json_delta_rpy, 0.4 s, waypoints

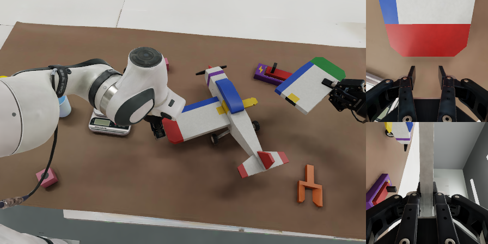R 540 -394 205, 54 84 -6, 1 6 100, 17. L 391 117 85, -1 1 -100, -91 -42 0, 41. Camera -4 8 856, 49 3 -87, 9 -100 2

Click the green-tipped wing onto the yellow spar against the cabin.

{"right": {"position": {"x": 43.4, "y": -1.8, "z": -104.6}, "rotation": {"roll": 3.3, "pitch": -0.8, "yaw": -20.8}, "grip": 0.00}, "left": {"position": {"x": -0.1, "y": 0.1, "z": -0.2}, "grip": 0.46}}
